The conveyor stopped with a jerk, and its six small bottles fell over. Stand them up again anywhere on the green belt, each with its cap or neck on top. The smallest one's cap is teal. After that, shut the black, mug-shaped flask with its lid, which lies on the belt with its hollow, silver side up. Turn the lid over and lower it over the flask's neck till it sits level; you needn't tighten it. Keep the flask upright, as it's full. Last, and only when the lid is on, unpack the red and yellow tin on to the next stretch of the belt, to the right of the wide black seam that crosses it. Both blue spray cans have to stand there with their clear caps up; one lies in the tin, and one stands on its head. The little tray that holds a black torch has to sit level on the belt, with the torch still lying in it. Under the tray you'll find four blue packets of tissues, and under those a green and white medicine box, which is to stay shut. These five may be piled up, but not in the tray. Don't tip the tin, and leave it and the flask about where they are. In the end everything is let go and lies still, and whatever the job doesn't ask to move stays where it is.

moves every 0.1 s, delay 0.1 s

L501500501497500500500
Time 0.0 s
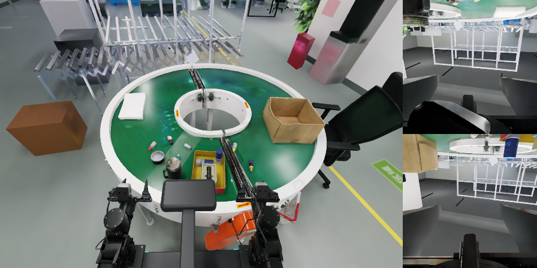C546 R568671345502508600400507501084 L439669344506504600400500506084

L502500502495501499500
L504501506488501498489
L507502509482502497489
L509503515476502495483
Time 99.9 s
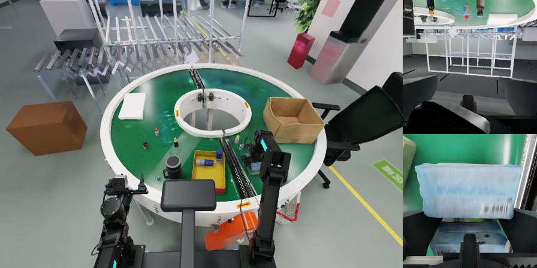C546 R588716396502600499404501472073 L434669350502511599400501502083

R498504499500500502509
R498504499
R499503499
R500502499
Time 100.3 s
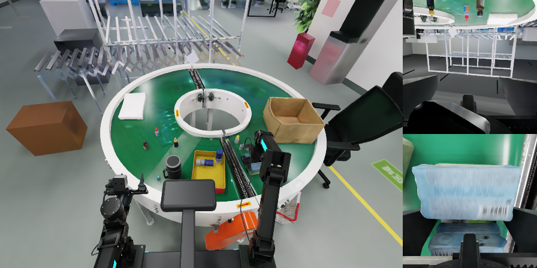C546 R588716396500600499404500472083 L434669350502511599400501502083

hold
hold
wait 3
R499494500 L504500502498503501500
R500488500 L509499505495506502500
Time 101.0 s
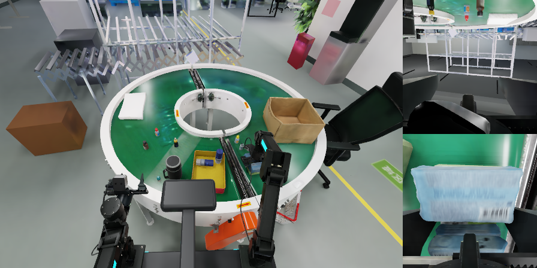C546 R588717395500600499404499472083 L434669350502511599400502502083

R500470500 L522498512489513505492
R500456500 L533497517485518507492
R498452497 L544499522481524509486
R497456493500501500500 L549501525479527511490
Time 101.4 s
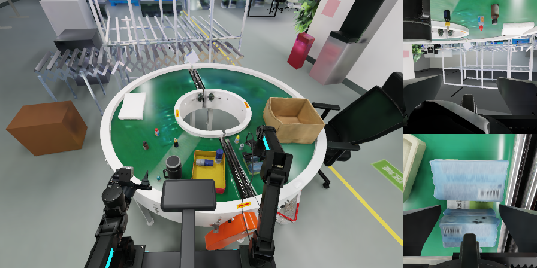C546 R588705397500600500404500472083 L442667355517526595402498518074

R493466486502502499500 L552505527479529511490
R490471482505504499500 L552507528480529510494
R487475480510505498500 L552510528482529509500
R486478479514505498500 L553511528483529508500
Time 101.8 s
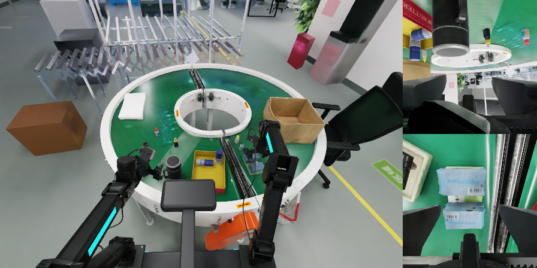C546 R586693390501600503403501475083 L461668366543553573415497552062

R486479479518505498500 L554513529485530506500
R486480480521506498500 L554514528487530505500
R486481480524506498500 L554516527489529503500
R485481481527506498500 L555517525490529501500
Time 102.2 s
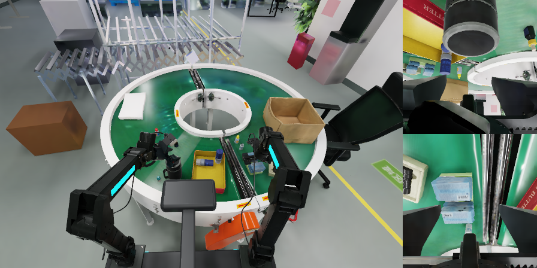C546 R581685379503597524402508481083 L480673380560568542439504579062

R485480481530505499500 L554519523493528498500
R486479480532504500500 L552520521494526497500
R487478480534504501500 L551520519497525495500
R486478481535503502500 L551520517499524494500
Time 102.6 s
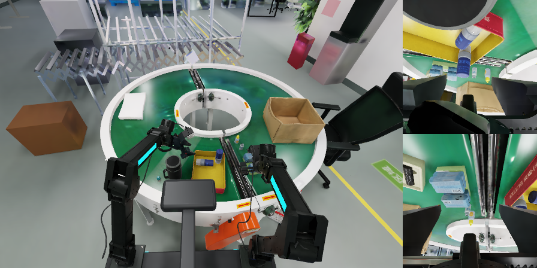C546 R575680367505582556401512490083 L499679392570569516468511594062

R486476482537502503500 L550522512502523493500
R486477481537501503500 L550523509504521493500
R486476481538500504500 L545521504505517494500
R487475481538499505500 L539521501504513496500
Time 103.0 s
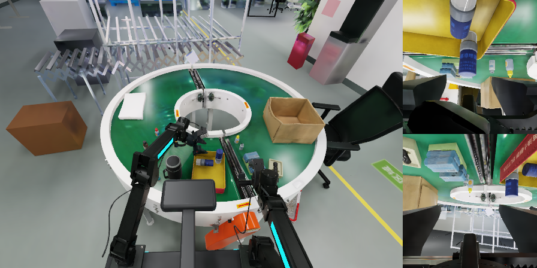C546 R570675358502551586401511496083 L517687399577564500495507600062

R490477485533499505500 L527516498502508497500
R491479487528498504500 L517513497499504498500
R494483491520499503500 L508507498
R496486494514499502500 L503504499
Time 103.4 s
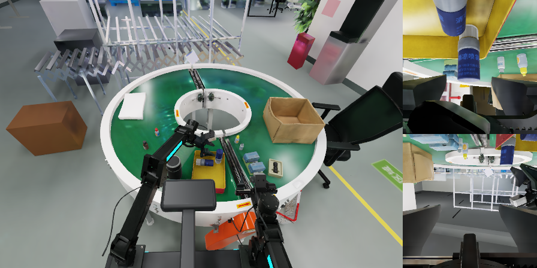C546 R566671352498517598400506497083 L526692400578562496504502600062

R499489497508500501500 L501504498
R500492499504501501500 L501504497
R500494500 L501504498
R502495500 L501504497
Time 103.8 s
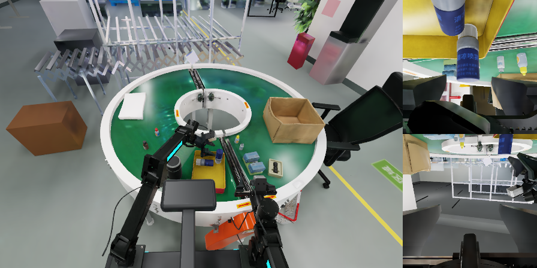C546 R565669351496510599400505496083 L527692400578562496504502600062

R503494500 L501503498
R502494500 L500503498
R501495500 L500502499
R501496500
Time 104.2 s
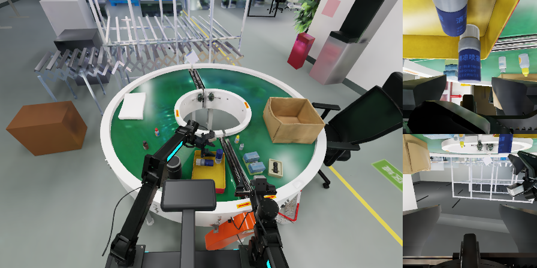C546 R565669351497509600400504496083 L527693400579561494504504600062

R500497500
R500498500
hold
hold
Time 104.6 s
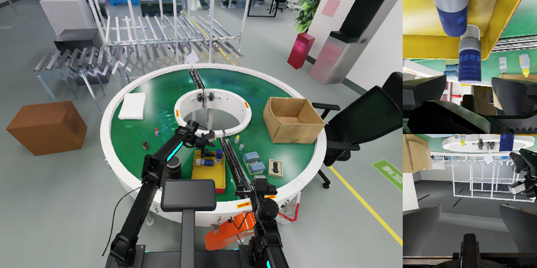C546 R565668351497508600400504497083 L527693400579561494504504600062

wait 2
L503502500
L506504500
L513508499
L518511499
L519512501
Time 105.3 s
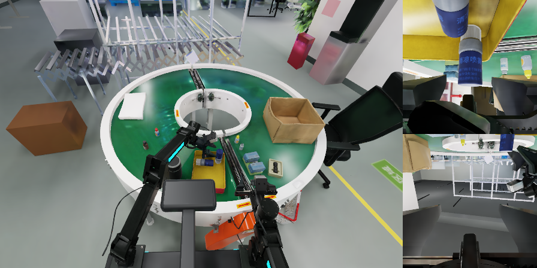C546 R565668351497508600400504497083 L530695399579561493505505600062

L517512502
L511509502
L507506503
L503503503502499501462
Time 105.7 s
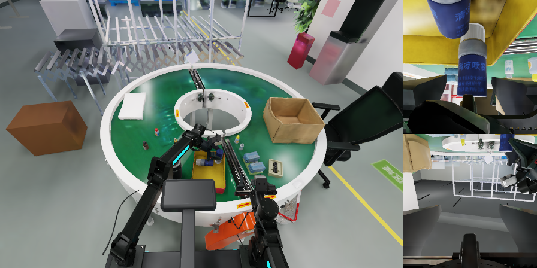C546 R565668351497508600400504497083 L536699399579561493505505600062

L501502503502499501462
L500501503502500501476
L500501502501500501486
L500501501501500501486
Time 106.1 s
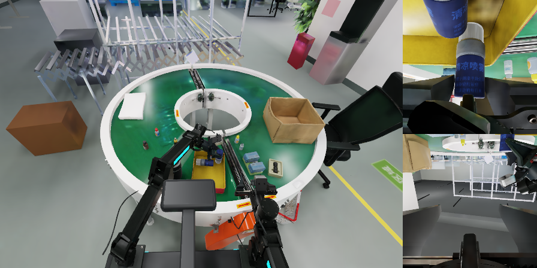C546 R565668351497508600400504497083 L536699399579561493505505600039

L499501501501499501486
R499500501499498496500 L499496501
R497500503498497491500 L499490501
R492502507495492479494 L500484501
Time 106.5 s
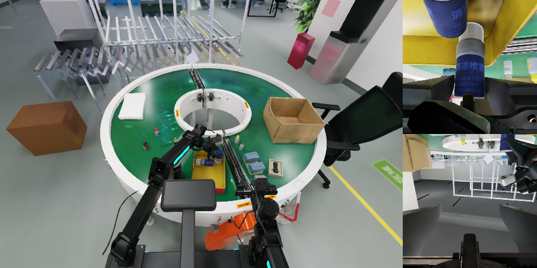C546 R566667351497508600400506497083 L536699399578562494505504600039

R488503510492488470494 L501479500
R484503513492483461489 L497477498496499498490
R483506516493480455492 L494476497491498496490
R481507517495476453489 L487474498480493493490
